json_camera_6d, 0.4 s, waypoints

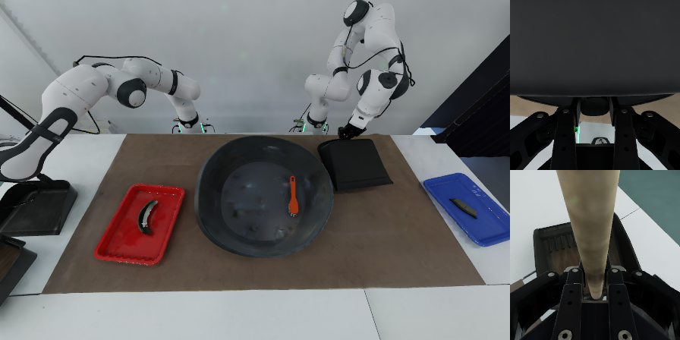R -904 184 544, -40 90 17, -85 -43 30, 21. L 466 -159 976, -5 49 87, -99 10 -11, 35. Camera 803, 3 -58 -81
{"right": {"position": [-0.904, 0.184, 0.544], "rotation": [-0.340, 0.025, -0.940, -0.852, -0.432, 0.296], "gripper": 0.021}, "left": {"position": [0.466, -0.159, 0.976], "rotation": [0.136, 0.868, -0.478, -0.989, 0.095, -0.110], "gripper": 0.035}}

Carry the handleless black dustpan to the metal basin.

{"right": {"position": [-0.905, 0.199, 0.542], "rotation": [-0.312, 0.007, -0.950, -0.869, -0.405, 0.282], "gripper": 0.000}, "left": {"position": [0.466, -0.159, 0.976], "rotation": [0.149, 0.865, -0.479, -0.988, 0.107, -0.114], "gripper": 0.000}}
